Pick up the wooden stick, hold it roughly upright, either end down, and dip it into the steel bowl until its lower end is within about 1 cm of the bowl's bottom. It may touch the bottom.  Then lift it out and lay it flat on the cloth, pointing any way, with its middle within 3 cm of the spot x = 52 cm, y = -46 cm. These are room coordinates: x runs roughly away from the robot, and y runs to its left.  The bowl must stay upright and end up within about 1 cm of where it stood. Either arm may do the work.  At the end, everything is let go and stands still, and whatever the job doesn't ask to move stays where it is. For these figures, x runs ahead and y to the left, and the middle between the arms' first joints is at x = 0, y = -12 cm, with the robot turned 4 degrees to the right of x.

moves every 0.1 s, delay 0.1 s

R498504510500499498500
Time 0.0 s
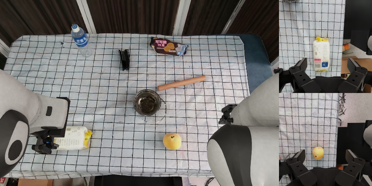C565 R562648279501600497498497400085e560561163 L438646285500600501499501400085e434562167

R497509520500498496500
R495515532500497493500
R494522542499497491500
R494526547498497490500
R493528551497497490500
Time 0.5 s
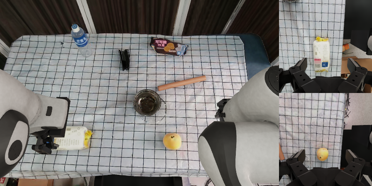C565 R561650286506600501501501400085e559559169 L438646285500600501499501400085e434562167

R494529552497497490500
R494529552497498490500
R496524542498499492500
R497524541498499493500
R498524542499499492500
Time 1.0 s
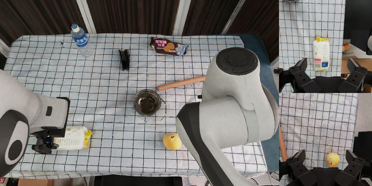C565 R557659302516599501506500400085e558554190 L438646285500600501499501400085e434562167

R498525546500498491500
R498523539500499493500
R496526540499499493500
R497528542500499493500
R497530546500498492500
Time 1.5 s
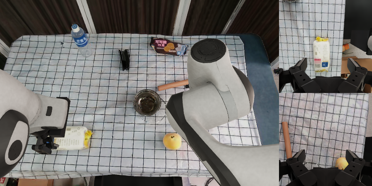C565 R556665314525597502509500400085e557553206 L438646285500600501499501400085e434562167

R497527539500499494500
R496529539500499493500
R496531541500498493500
R495533544501498492500
R494529537501499494500
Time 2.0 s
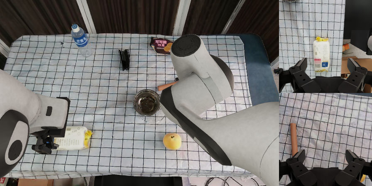C565 R555673327533594504512499401085e557557222 L438646285500600501499501400085e434562167

R493532538501499494500
R493534539501498493500
R492536542502497492500
R493532535501498494500
R494535534501499494500
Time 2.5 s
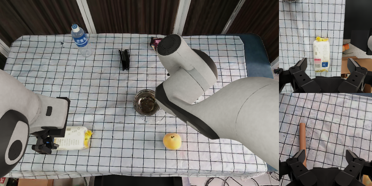C565 R553683339540591507516500401085e556563237 L438646285500600501499501400085e434562167

R496537535501498493500
R497539538502498491500
R497533532502499492500
R497535530502499492500
R498534527501499492500
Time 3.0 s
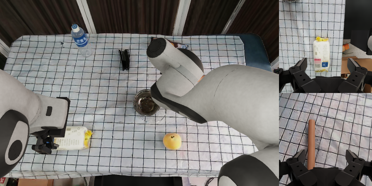C565 R551694349546588510520501402085e554571250 L438646285500600501499501400085e434562167

R499531525502499492500
R500529523501499492500
R500525520501499493500
R501521517501500493500
R502517514502500494500
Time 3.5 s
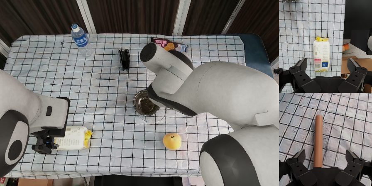C565 R549704356551585512522500403085e551579258 L438646285500600501499501400085e434562167

R502514512502500494500
R502513510502500495500
R502513509501500495500
R502513509501500495500
R502512509501500495500
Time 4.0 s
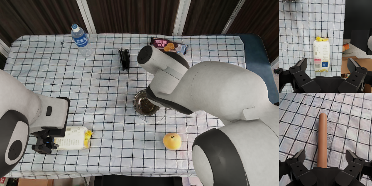C565 R549708358553584513524501403085e549583261 L438646285500600501499501400085e434562167

R503510508501501496500
R503508506501501496500
R503506505501501496500
R503504504501501497500
R503504504501501497500
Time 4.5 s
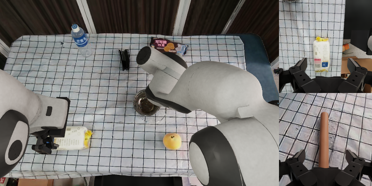C565 R549709360554583514524500403085e549585263 L438646285500600501499501400085e434562167

R503504503501501497500
R503504503501501497500
R503504503501501497500
R503504503501501497500
R503504503501501497500
R502505503501501497500
R501504502
R500503502
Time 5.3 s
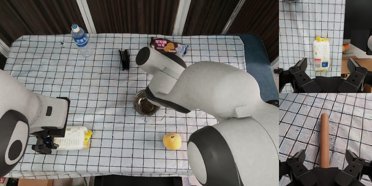C565 R549710360556582514523501403085e548586263 L438646285500600501499501400085e434562167

hold
hold
hold
hold
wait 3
R500506500500500500467
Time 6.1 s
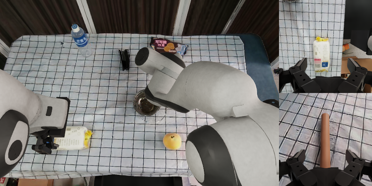C565 R549710361557581514523501403085e548587264 L438646285500600501499501400085e434562167

R500510500500500500467
R500513500500500500470
R499514501500499500484
R499512502
R498510502
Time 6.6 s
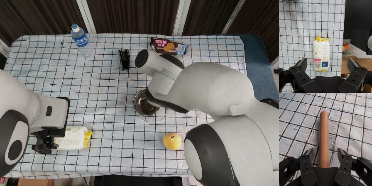C565 R550713360558581513523500403052e547588265 L438646285500600501499501400085e434562167

R498510502
R498510503
R498509503
R498507503
R498504503
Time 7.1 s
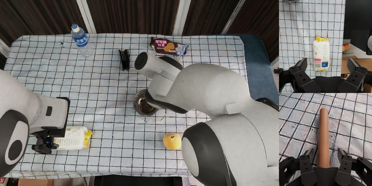C565 R550716360558580513523499403052e547590266 L438646285500600501499501400085e434562167

R498502503
R498501503
R497501503
R497502502
R498502502
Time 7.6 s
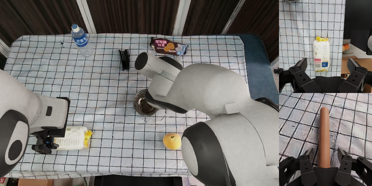C565 R550717360558580514523500403052e547591266 L438646285500600501499501400085e434562167

R499502501
R499501501
R499501501
R498501501
R498501501
R498501501
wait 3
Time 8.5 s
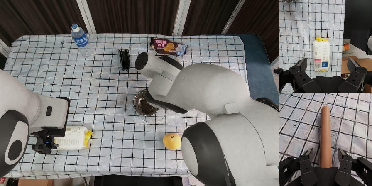C565 R549717361557581514524501403052e547591266 L438646285500600501499501400085e434562167

hold
hold
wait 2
R500500499500500501460
R500500499500500501460
R501500498500500500460
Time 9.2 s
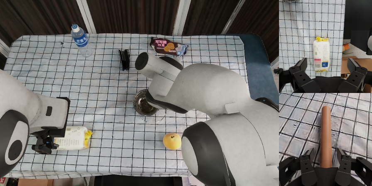C565 R549717361557581515524501403042e547591266 L438646285500600501499501400085e434562167

R501500498499501500465
R501500498499501500476
R501500498499501500476
R501500498499501500476
R501500498
R501500498
R501500498
R501500498
R501491498
R501482498
R500465498
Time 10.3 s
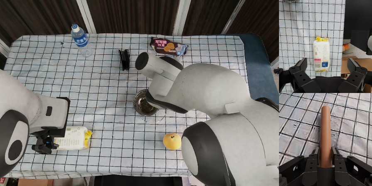C565 R549717361557581514523501403024e547590266 L438646285500600501499501400085e434562167

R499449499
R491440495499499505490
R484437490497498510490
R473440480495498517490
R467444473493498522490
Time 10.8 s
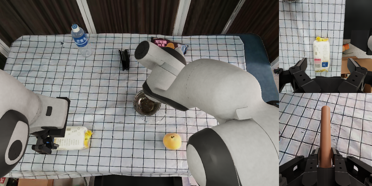C565 R547703362553584513522502402023e548583261 L438646285500600501499501400085e434562167

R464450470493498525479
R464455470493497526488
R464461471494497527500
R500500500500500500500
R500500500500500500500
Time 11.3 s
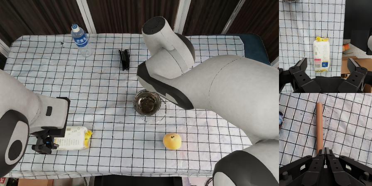C565 R534686355527596505521500402001e553573252 L438646285500600501499501400085e434562167

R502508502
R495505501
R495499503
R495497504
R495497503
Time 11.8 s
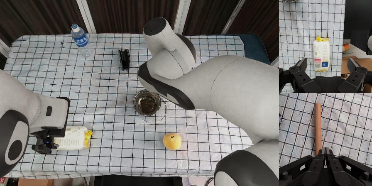C565 R535688354528596505520499402001e554572252 L438646285500600501499501400085e434562167

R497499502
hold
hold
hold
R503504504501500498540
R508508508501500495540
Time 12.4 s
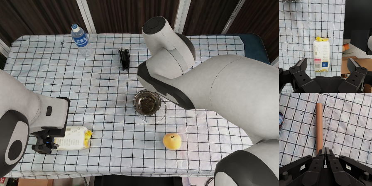C565 R534687355528596505521499402002e554573252 L438646285500600501499501400085e434562167

R516517515503499491540
R523524521504499487537
R524533522505499484525
R522539522505499483514
R516542519505498483500
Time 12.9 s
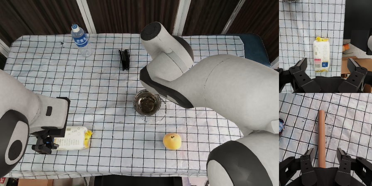C565 R540693359538592508521500402050e552577256 L438646285500600501499501400085e434562167

R512542516505498484500
R507530513504498488500
R505525511504499490500
R505519510504499492500
R506516509504499492500
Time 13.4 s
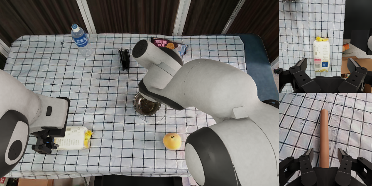C565 R543708362551585511522500402052e547586263 L438646285500600501499501400085e434562167

R506511507503499494500
R505510506502499495500
R505509506502499496500
R505508506502499497500
R505508506502499497500
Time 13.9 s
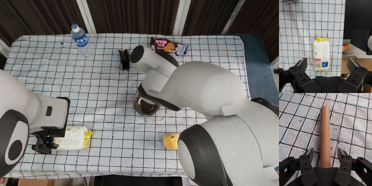C565 R543714362554583512522500402052e545590266 L438646285500600501499501400085e434562167

R504507506502498497500
R504507506503498497500
R503507506503498498500
R503507506503499498500
R503505506503498498500
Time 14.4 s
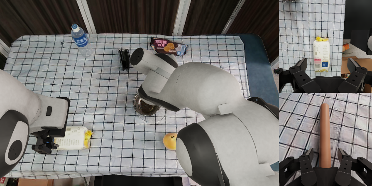C565 R543717362555583512522499402052e544592267 L438646285500600501499501400085e434562167

R503503507503498498500
R502501507502498498500
R502500507502498499500
R502499507502498499500
R503499506502498499500
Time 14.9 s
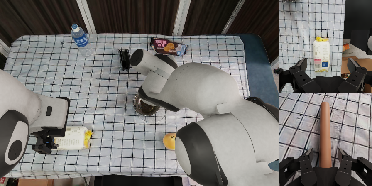C565 R543718362555582512522500402052e544593267 L438646285500600501499501400085e434562167

R503499505502498499500
R503500505502498498500
R503500505502498498500
R503500505502498498500
R503500505502498498500
R503499505502498498500
R502500505
R501500503
R500500503
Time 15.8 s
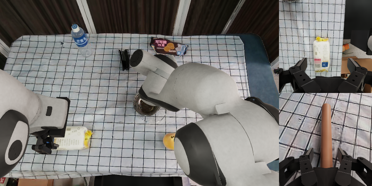C565 R544717363556582513523500403052e544593267 L438646285500600501499501400085e434562167

R501500503
R501500503
R501500502
R501500502
R500500502
R500500502
R500500502
R501500502
R501500502
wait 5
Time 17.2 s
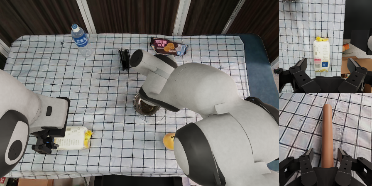C565 R544717364556581514524501403052e544593267 L438646285500600501499501400085e434562167

hold
hold
R500500500500500501460
R500500500500500501460
R500500499500500500460
R500500499500501500466
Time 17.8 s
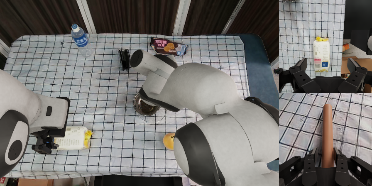C565 R544717364556581515524501403029e543593267 L438646285500600501499501400085e434562167

R500500499500501500476
R500500499500500500475
R500500499500500500475
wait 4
R501491499
R501482498
R501465498
R501449498
R495440492497500504490
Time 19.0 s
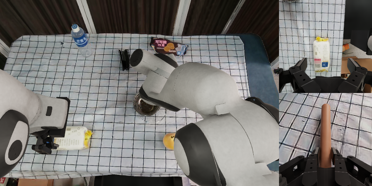C565 R544715365556581516523503403024e544592266 L438646285500600501499501400085e434562167

R489437484495500509490
R477440472492500517490
R469443465490499522490
R467449461489499526490
R466453461489498528490
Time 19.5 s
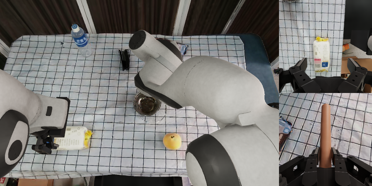C565 R536695364544589514522504403024e547581259 L438646285500600501499501400085e434562167

R467458463490498528490
R468462465491497528490
R469466466492497529490
R470468467492497529490
R472471467493497529490
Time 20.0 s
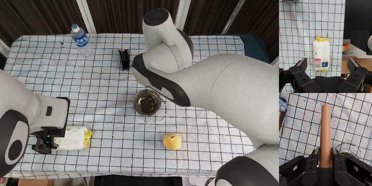C565 R523681354512599504521502402024e554571249 L438646285500600501499501400085e434562167

R473472468493497528490
R474475469494497528490
R475476470494497528490
R476479470494497528490
R477481470494497528490
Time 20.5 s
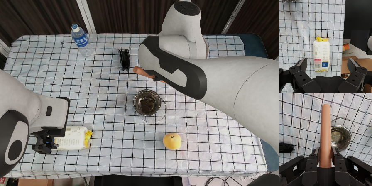C565 R513674347477597496520501402024e559566244 L438646285500600501499501400085e434562167

R478485470494497528490
R478487470494497528490
R484489475496497521490
R486491477496497521490
R486491478496497523490
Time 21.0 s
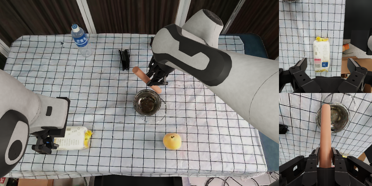C565 R507672340449586490520500402024e563565242 L438646285500600501499501400085e434562167

R488491481497497520490
R493495485497497521490
R495497489497497522490
R494498491497497522490
R496499494498498520490
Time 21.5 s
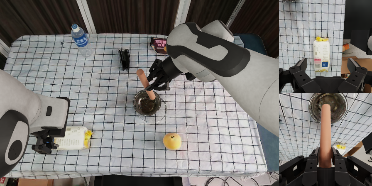C565 R506672336433573485520498402024e566566243 L438646285500600501499501400085e434562167

R496499496499498518490
R495497498500498516490
R494493499500498514490
R492489500501498512490
R491486501502498510490
